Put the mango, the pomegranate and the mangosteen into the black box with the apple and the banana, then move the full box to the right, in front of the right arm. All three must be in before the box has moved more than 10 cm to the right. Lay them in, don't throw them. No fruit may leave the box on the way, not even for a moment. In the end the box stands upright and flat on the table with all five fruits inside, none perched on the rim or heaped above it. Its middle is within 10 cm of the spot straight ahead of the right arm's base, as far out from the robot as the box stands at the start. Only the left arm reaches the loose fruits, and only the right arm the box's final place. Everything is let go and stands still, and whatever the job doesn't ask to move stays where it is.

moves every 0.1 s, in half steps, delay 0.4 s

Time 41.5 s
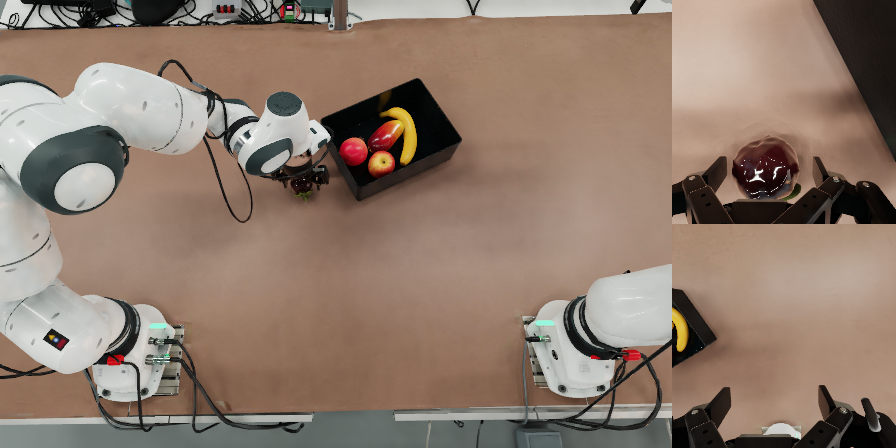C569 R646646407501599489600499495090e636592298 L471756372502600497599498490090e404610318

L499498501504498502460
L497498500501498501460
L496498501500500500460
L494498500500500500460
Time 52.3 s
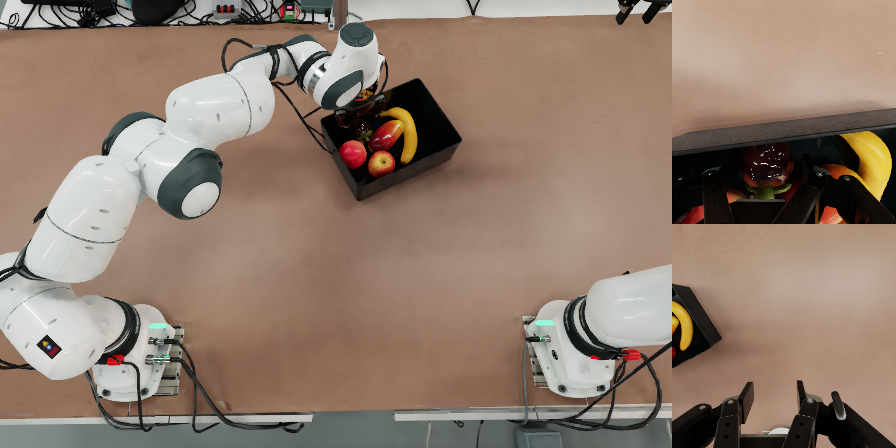C569 R634653410502600491600499503036e634592299 L512741418507599509594491534070e423645331

R353614524504472510500 L384404424489500502500
R358618524504472510500 L357424408487502504500
R358624524505470512500 L339434394486502502500
R365630523504470510500 L329450387487504501500
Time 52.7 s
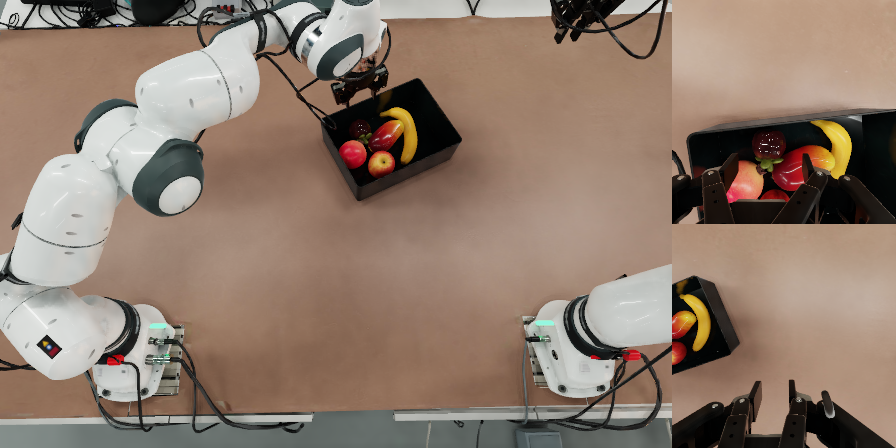C569 R613667414501600493599500515032e631593301 L510720417506599510594491534070e420634328

R370636522504470510500 L327460381489504499500
R381644520502474509500 L327470381490504498500
R393650521502476509500 L330476381490504498500
R415652516502484506500 L342480389495504497500
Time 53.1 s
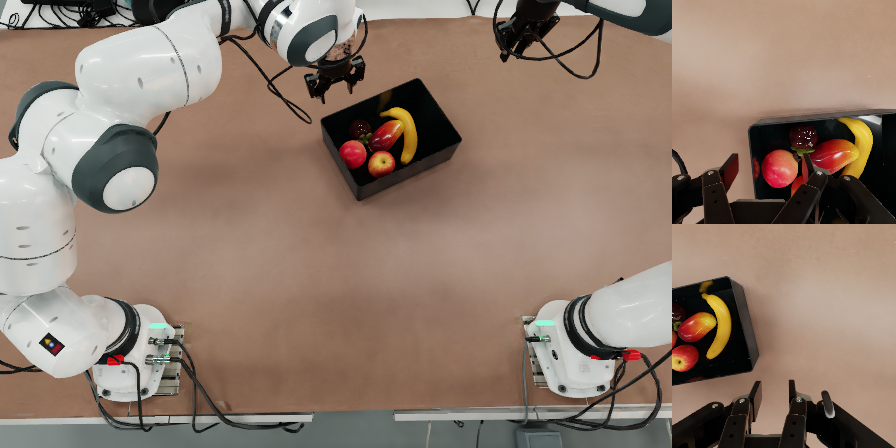C569 R592684417499600496596502529032e627596308 L492708411501600506593496536070e410617321

R437650513501488504500 L356480398496504496500
R463622509501492501500 L389484414498504494500
R481592506 L416488430499504493500
R494550505 L452494452500504492500
